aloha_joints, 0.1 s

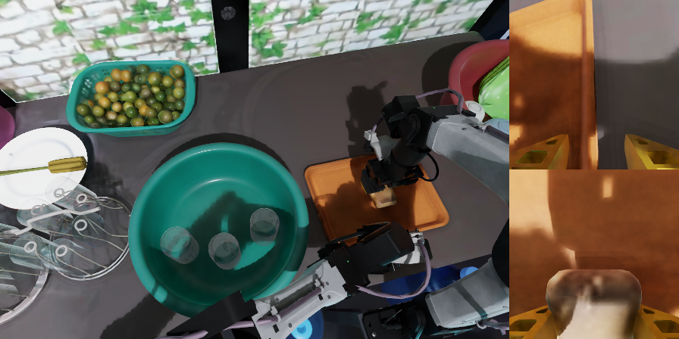R joints -7 102 69 -61 1 -8, 297 -347 54, -6 0 -100, 2 -100 0, 46. L joints -75 144 110 -6 1 23, 171 -322 30, 19 -74 -64, -96 1 -30, 36. Camera 103 9 700, 42 -9 -90, -21 -98 0
[-1.302, 2.519, 1.922, -0.104, 0.017, 0.397, 0.38, -0.121, 1.784, 1.209, -1.063, 0.016, -0.139, 0.49]

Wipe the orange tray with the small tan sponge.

[-1.299, 2.381, 1.867, -0.060, 0.019, 0.356, 0.39, -0.121, 1.784, 1.209, -1.063, 0.016, -0.139, 0.42]
